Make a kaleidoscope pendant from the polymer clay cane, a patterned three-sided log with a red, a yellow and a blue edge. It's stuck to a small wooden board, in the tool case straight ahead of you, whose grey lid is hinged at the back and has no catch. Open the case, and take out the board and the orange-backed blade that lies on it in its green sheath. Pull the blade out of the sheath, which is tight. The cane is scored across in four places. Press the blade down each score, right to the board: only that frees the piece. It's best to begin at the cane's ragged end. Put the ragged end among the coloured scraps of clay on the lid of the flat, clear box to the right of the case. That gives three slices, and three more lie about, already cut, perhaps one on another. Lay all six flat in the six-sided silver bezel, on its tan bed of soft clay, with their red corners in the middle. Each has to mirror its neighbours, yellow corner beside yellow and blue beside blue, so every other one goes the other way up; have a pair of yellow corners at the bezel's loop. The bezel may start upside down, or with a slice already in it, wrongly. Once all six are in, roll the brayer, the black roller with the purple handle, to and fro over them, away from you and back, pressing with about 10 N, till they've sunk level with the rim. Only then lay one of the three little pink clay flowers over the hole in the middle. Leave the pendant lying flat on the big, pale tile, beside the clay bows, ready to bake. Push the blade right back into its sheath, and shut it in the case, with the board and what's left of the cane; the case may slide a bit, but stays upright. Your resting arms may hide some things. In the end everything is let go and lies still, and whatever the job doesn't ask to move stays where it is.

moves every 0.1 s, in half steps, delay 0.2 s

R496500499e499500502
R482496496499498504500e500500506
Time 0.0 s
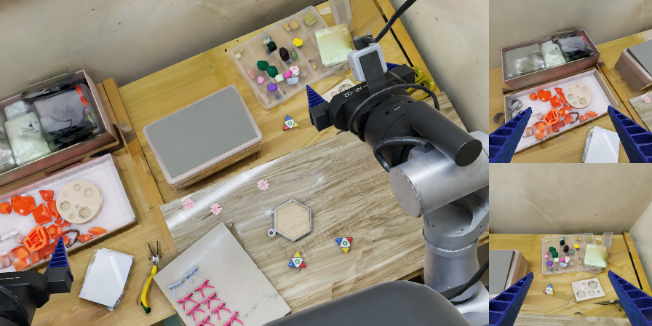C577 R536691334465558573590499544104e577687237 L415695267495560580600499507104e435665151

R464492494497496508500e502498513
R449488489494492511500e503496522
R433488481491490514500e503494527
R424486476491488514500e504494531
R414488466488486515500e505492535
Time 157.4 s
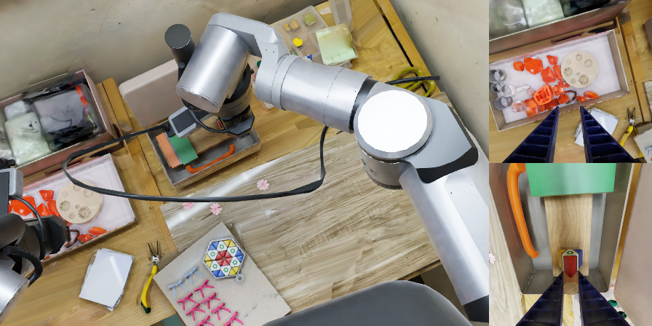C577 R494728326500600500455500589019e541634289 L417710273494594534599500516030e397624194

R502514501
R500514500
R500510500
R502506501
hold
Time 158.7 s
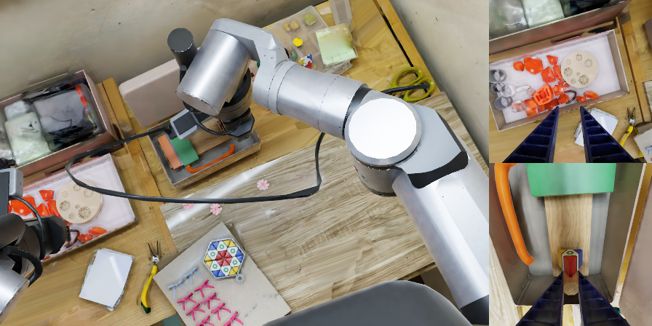C577 R494731326500600500455500589020e540637287 L417710273494594534599500516030e397624194

hold
hold
hold
hold
R500500500500500500518 L517488525498518506505
R500500500500500500518 L534474550494536513505
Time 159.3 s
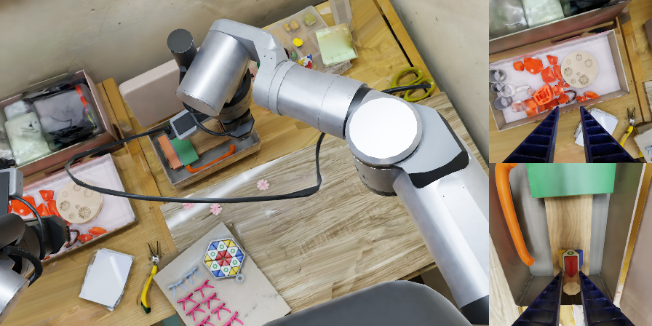C577 R494731326500600500456500590025e540636288 L417710273494594534599500516030e397625196

R500474500500500500510 L548462574494548517509
R500448500 L552458582493556521507
R517426500500510500500 L555454585493558521510
R536418493498518499500 L555454587493556521507
R573450491499532497511 L553456584492556523510
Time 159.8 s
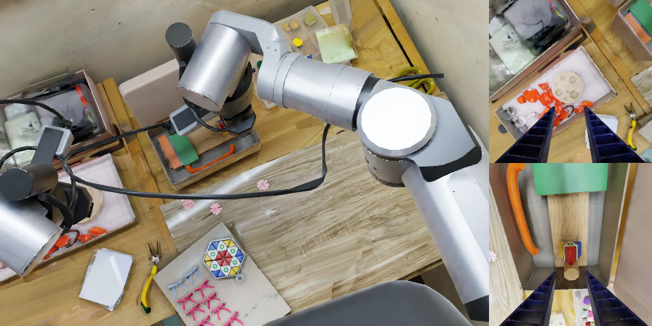C577 R496725326501600500458500591042e544633290 L427703288493595530595515474042e402630214

R596486485498546495511 L553456584490556522507
R612506482496550492514 L553458584490556522510
R610504481496550494509 L553458584493554521507
R610504481496550494512 L558468582494542517507
R610506483496552494508e591504495 L564476579495534513500
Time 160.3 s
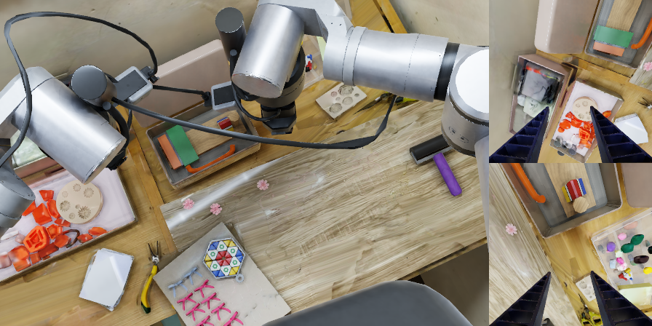C577 R518716324504600498496502600058e566625296 L443692310490596526563527427058e417628240

R608506482496552494512e589506488 L568496572497518508500
R610504483498552495509 L569510570499504504500
R609502485498550495512 L543540553
R607502484496550494508 L514560539
R607502484496552494512 L498560512501498503500
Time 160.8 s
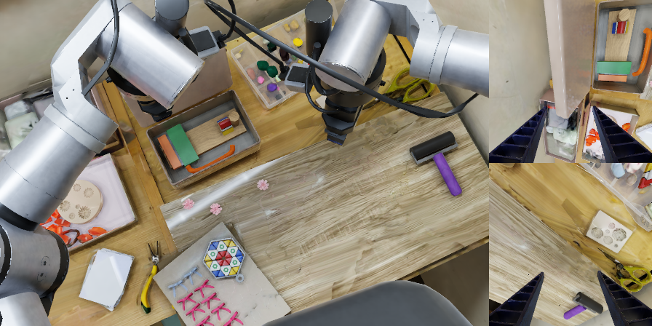C577 R548717320507599493545503589077e589623294 L461691330488596526543529414063e439626256

R609504485498554495509 L503546492
R609504485498554493512 L513518469505500504500
R609504485498552493508 L523494451509500505500
R593508488498544495510 L534492438511504506500
R582510490497538497506 L538498433511504506500
